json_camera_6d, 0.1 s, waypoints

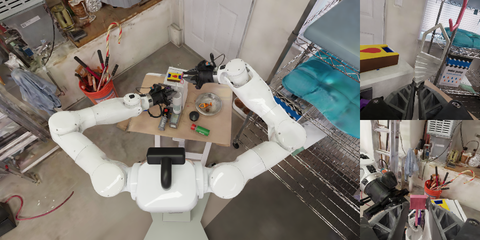R 20 -212 991, -84 -8 54, 32 -87 38, 21. L -24 -149 1124, 83 -32 46, 55 60 -58, 6. Camera 1199, 0 -45 -89
{"right": {"position": [0.020, -0.212, 0.991], "rotation": [-0.434, -0.493, -0.754, 0.323, -0.867, 0.381], "gripper": 0.021}, "left": {"position": [-0.024, -0.149, 1.124], "rotation": [0.094, -0.733, -0.674, 0.550, 0.602, -0.578], "gripper": 0.006}}

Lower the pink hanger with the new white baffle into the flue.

{"right": {"position": [0.010, -0.206, 1.005], "rotation": [-0.434, -0.492, -0.755, 0.318, -0.868, 0.382], "gripper": 0.000}, "left": {"position": [-0.024, -0.149, 1.124], "rotation": [0.093, -0.733, -0.674, 0.552, 0.601, -0.578], "gripper": 0.000}}
